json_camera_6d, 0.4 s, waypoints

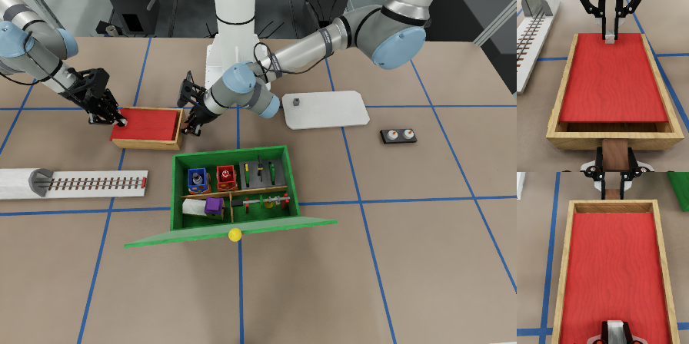R -463 -172 764, 30 40 87, -1 91 -41, 18. L -251 -154 795, -68 29 67, 2 -91 41, 27. Camera 707, 5 -42 -91
{"right": {"position": [-0.463, -0.172, 0.764], "rotation": [0.954, -0.113, -0.277, -0.012, 0.910, -0.415], "gripper": 0.018}, "left": {"position": [-0.251, -0.154, 0.795], "rotation": [-0.732, -0.294, -0.614, 0.018, -0.910, 0.415], "gripper": 0.027}}

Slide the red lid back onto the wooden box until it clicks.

{"right": {"position": [-0.456, -0.171, 0.764], "rotation": [0.954, -0.118, -0.274, -0.007, 0.910, -0.414], "gripper": 0.000}, "left": {"position": [-0.251, -0.154, 0.795], "rotation": [-0.738, -0.286, -0.611, 0.009, -0.909, 0.416], "gripper": 0.000}}
